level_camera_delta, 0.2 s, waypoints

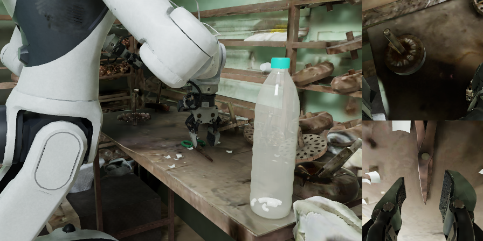R 64 281 891, -1 100 2, 96 0 27, 42. L -155 105 1415, 79 58 19, 24 0 -97, 120. Camera 313, 0 23 97, 100 0 0

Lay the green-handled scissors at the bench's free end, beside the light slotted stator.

R503506500497499499499
